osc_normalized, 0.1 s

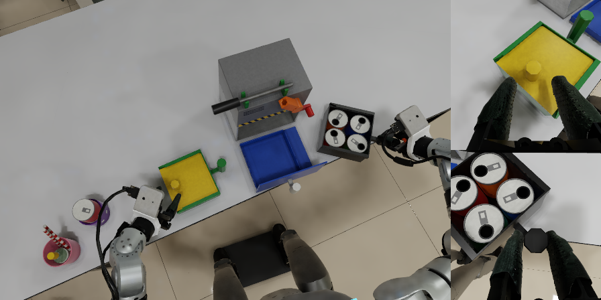R 303 -388 93, 61 13 -78, 20 -98 0, 22. L 338 168 102, 59 -51 -63, -65 -76 0, 37. Camera 175 81 869, 28 -10 -96, -33 -94 0

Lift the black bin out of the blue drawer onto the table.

[0.011, -0.030, -0.013, 0.003, -0.002, -0.112, 1.00, 0.000, 0.000, 0.000, 0.000, 0.000, 0.000, 0.02]
